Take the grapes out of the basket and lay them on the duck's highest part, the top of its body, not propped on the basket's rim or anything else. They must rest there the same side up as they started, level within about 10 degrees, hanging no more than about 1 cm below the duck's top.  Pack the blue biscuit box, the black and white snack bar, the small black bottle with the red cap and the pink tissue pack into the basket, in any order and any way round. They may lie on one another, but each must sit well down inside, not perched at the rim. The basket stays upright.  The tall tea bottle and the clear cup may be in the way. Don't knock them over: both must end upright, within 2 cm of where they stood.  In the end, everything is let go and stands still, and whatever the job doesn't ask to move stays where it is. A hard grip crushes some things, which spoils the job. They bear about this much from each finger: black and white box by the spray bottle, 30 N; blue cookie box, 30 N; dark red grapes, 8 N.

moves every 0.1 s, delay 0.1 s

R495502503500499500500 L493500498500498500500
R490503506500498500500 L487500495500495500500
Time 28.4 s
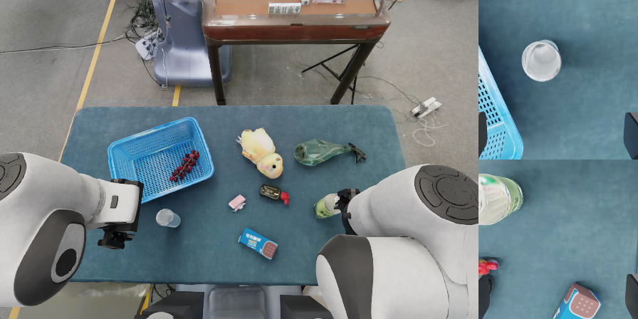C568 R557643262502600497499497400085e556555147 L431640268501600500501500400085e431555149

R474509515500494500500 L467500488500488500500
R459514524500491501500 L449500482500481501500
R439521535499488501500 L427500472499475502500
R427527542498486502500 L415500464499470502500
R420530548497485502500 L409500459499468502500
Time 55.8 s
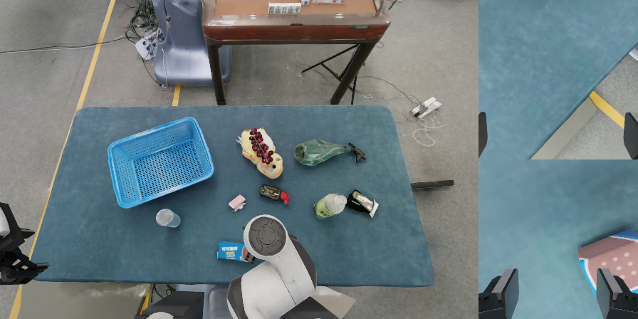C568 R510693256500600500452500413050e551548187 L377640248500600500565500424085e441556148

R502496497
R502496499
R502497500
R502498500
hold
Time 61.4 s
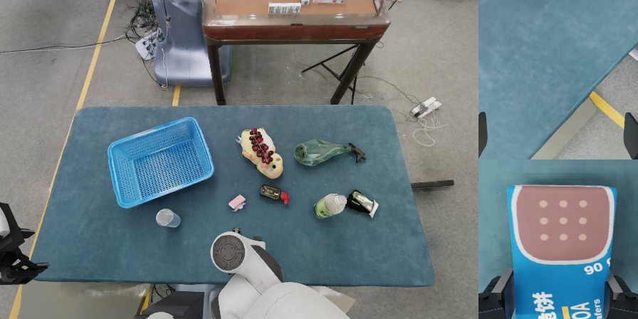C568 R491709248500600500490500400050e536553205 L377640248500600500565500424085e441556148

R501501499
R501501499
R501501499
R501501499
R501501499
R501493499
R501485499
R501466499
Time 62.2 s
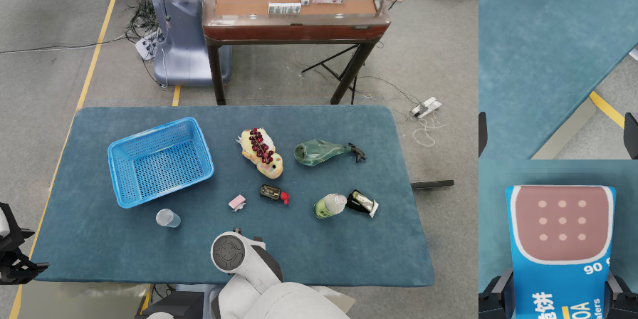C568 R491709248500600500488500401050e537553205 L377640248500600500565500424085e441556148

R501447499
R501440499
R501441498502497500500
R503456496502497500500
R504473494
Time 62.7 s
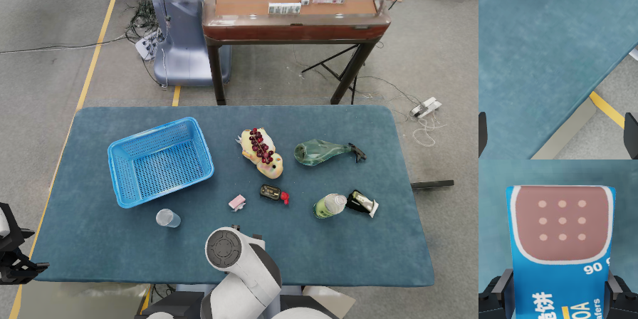C568 R490697250501600499486500401050e542550195 L377640248500600500565500424085e441556148

R505486492
R506493491
R506494491
R505493492
R505492494
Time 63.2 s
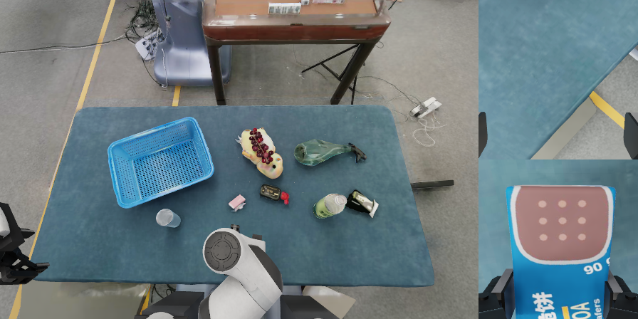C568 R491694249501600500487500401050e545549191 L377640248500600500565500424085e441556148

R504492496
R504493499
R503495500
R503497501
R502498501
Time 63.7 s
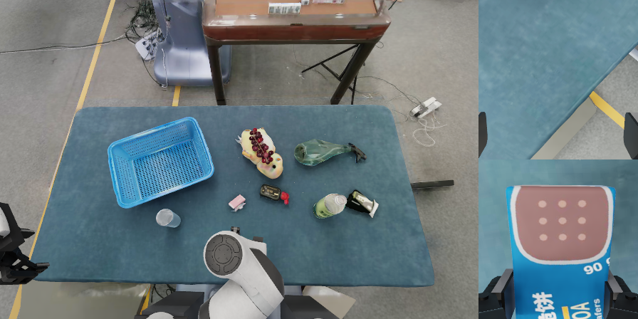C568 R491693248501600500488500401050e546548188 L377640248500600500565500424085e441556148

R502498501
R502498501
R502498501
R502498501
R502498501
R502498501
R501498500
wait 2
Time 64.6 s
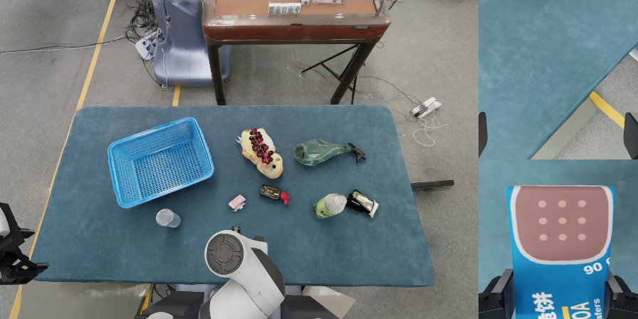C568 R492692248501600500488500401050e547548188 L377640248500600500565500424085e441556148

hold
hold
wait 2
R496498506500497500500
R493495512500494500500
R482488529500487500500
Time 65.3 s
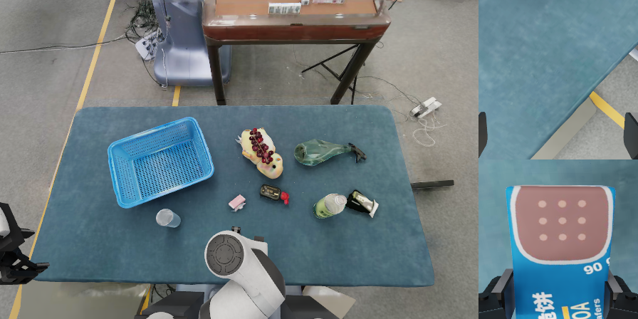C568 R492692248501600500490500401050e547548188 L377640248500600500565500424085e441556148

R472481546500480500500
R460475565500472500500
R453474579499467499500
R449478588499464498500
R448484594499463497500
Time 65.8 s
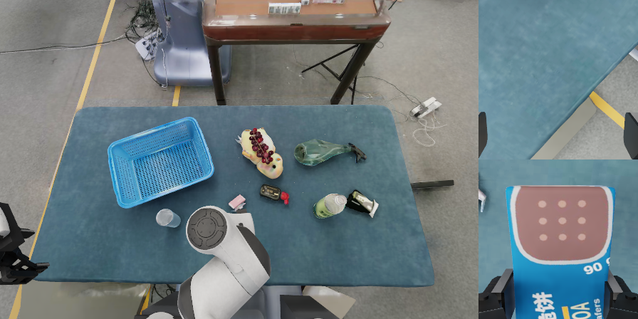C568 R481680262498600501520502402050e545549191 L377640248500600500565500424085e441556148

R448488596499463497500
R448491596499462497500
R448491597499462496500
R448490597499462496500
R447490598500461496500
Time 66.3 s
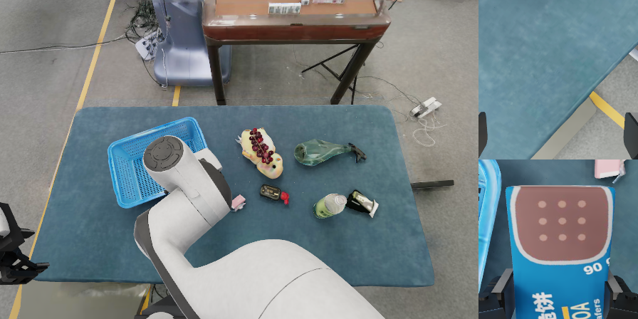C568 R462667291497600500565502424050e536555209 L377640248500600500565500424085e441556148

R446492599500460497500
R449514595501456497500
R453536590501452497500
R463571574502453498500
R472597559503455499500
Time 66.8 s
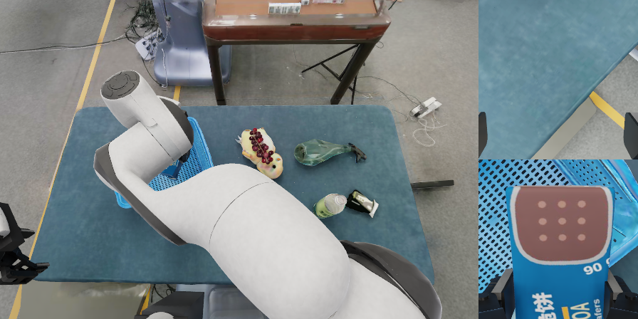C568 R444661318498600500596502473050e525572230 L377640248500600500565500424085e441556148

R482609543504460499500
R488609533506464500500
R493590524506471500500
R496571519505477499500
R499551516504484499500
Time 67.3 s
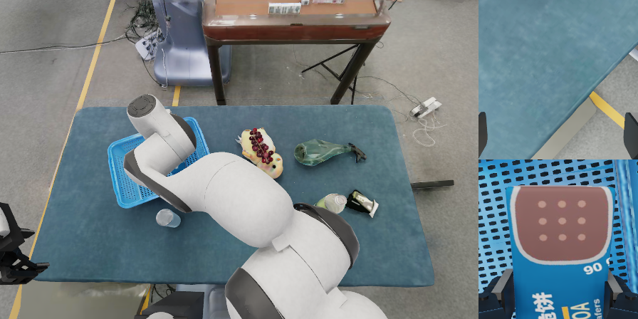C568 R437696327496600501597504525050e518593244 L377640248500600500565500424085e441556148

R500538515504489499500
R501532515504492499500
R501531514503493498500
R502528513503496498500
R501526513503498498500
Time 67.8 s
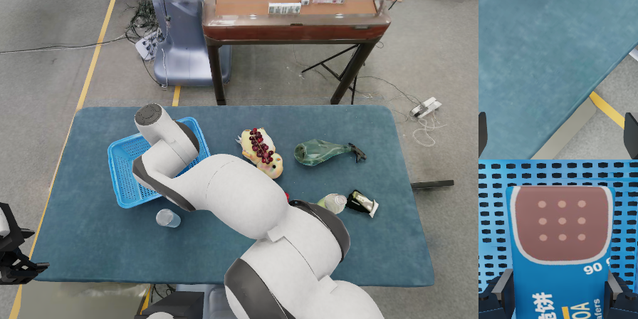C568 R437701328495600501593504536050e518597246 L377640248500600500565500424085e441556148

R507526508501499496516
R512527503499499494516
R511525503499500494515
R510524505500500495500
R507523507501500496500
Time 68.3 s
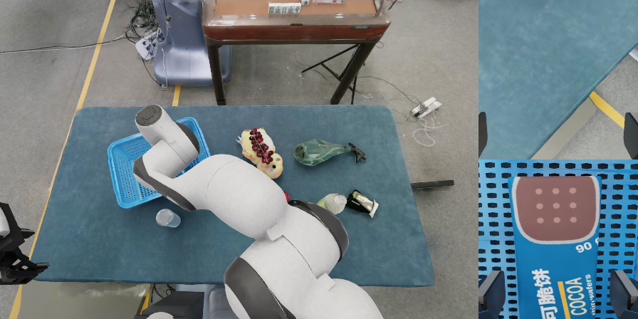C568 R438703327497600499593503537066e518598246 L377640248500600500565500424085e441556148

R506523508501500497500
R506522508501500497500
R506522508501500497500
R506522508501500497500
R506522508501500497500
R506522509501500497500
R505521508
R503518506
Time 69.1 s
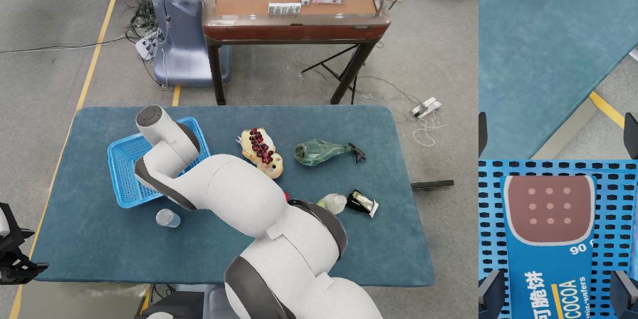C568 R439705328499600499593501538066e517599247 L377640248500600500565500424085e441556148

R502514504
R502511503
R502510502
R502509502
R501507501
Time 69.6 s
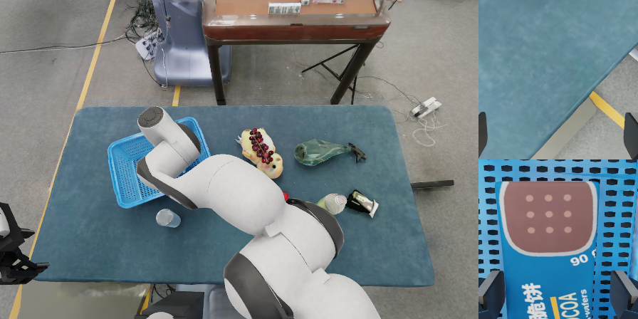C568 R440707328500600500592501538066e517601247 L377640248500600500565500424085e441556148

R501505501
R501503501
R501503501
R501503501
R500503500
R500502500
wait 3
R500495500500503500500
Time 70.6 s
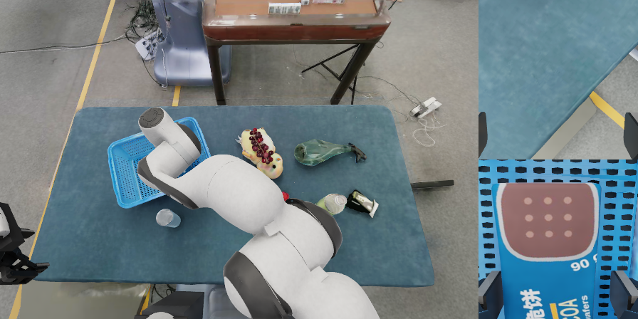C568 R440708329500600500592500538066e517602248 L377640248500600500565500424085e441556148

R500489500500504500500
R500471500500509500500
R501454499500513500500
R507432493500520500500
R514416486500526500500
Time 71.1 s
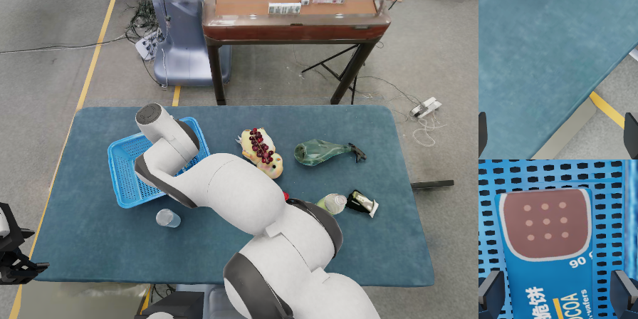C568 R440703330500600500596500529066e518600247 L377640248500600500565500424085e441556148

R531419469499531500485
R549430454498533501485
R568455439498532500487
R582476430498531500500
R589492426498530500500
